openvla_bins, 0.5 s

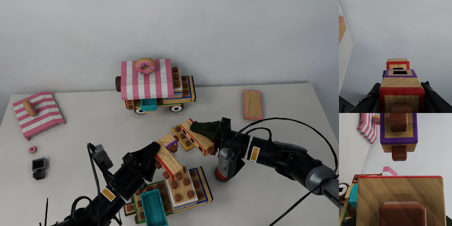R 67 48 637, -90 -26 35, -11 -64 -76, 31. L -33 92 614, 64 -64 43, -11 -63 -77, 31. Camera 800, 0 -54 -84

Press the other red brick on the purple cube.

121 134 124 129 127 126 0 128 128 128 128 128 128 0
